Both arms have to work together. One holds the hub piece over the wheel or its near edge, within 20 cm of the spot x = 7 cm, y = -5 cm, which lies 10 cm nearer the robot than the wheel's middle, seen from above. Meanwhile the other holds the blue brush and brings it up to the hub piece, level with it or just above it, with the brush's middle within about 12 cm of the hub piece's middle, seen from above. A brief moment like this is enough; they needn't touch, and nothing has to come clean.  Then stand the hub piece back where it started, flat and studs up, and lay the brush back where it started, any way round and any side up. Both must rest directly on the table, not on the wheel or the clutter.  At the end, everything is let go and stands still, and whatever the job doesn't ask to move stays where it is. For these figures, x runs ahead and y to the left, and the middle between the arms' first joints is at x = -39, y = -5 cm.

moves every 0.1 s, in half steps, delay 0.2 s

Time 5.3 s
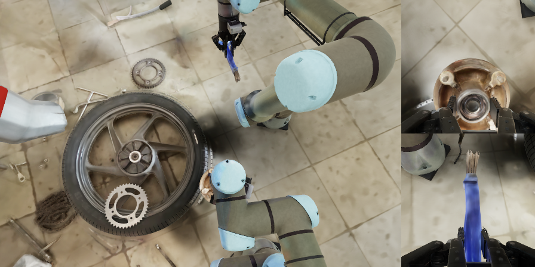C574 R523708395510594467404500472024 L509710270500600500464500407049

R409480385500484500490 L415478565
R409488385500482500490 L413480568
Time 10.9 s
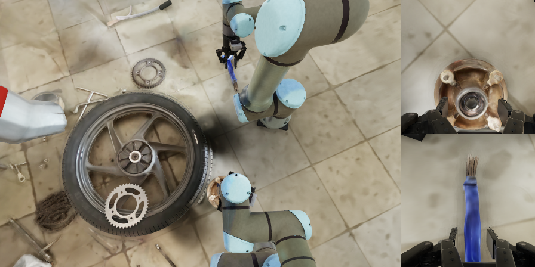C574 R534744409507594466402500481042 L519732261500600499464499407070

R493406536 L500400500
R494414532 L500410500
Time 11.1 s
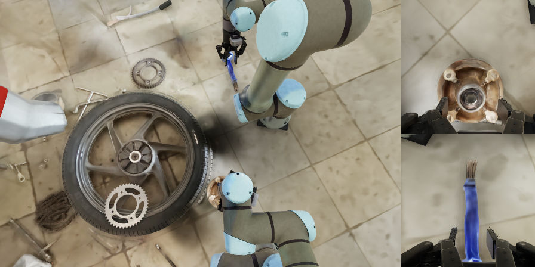C574 R533738411507594466402500481042 L519727261500600499464499407070

R495430527 L498426500
R498462513 L498462502
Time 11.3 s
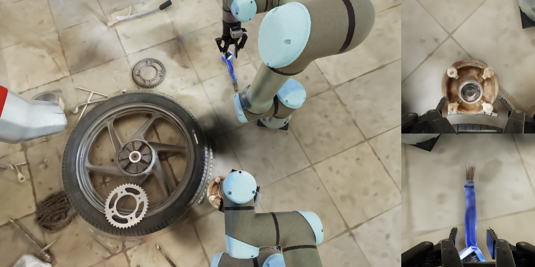C574 R532730414507594466402500481042 L519718261500600499464499407070

R499482506 L498482502
hold
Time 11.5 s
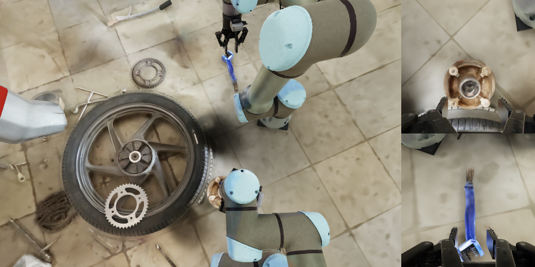C574 R532723416507594466402500481042 L519711261500600500464500407070

hold
hold
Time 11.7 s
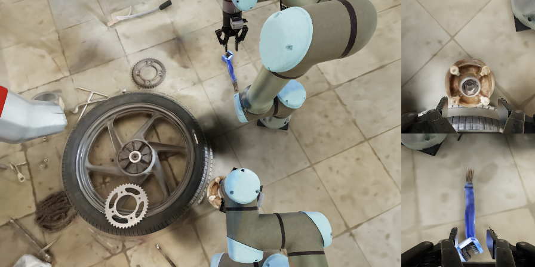C574 R532723416507594466402500481042 L519711261500600500464500407070

hold
hold
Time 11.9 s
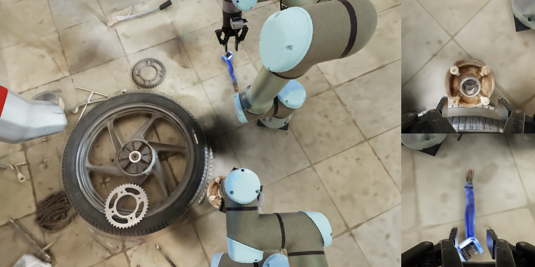C574 R532723416507594466402500481042 L519711261500600500464500407070

hold
hold
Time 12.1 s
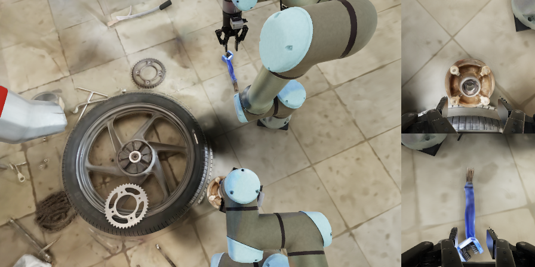C574 R532723416507594466402500481042 L519711261500600500464500407070

hold
hold
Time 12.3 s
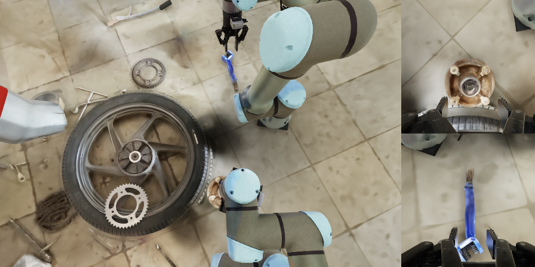C574 R532723416507594466402500481042 L519711262500600500464500407070

hold
hold
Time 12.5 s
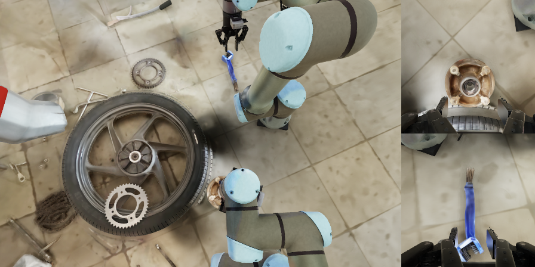C574 R532723416507594466402500481042 L519711262500600500464500407070

hold
hold
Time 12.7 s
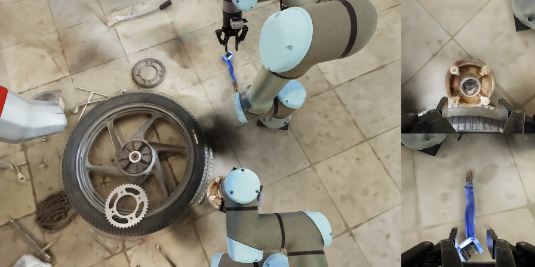C574 R532723416507594466402500481042 L519711262500600500464500407070

done
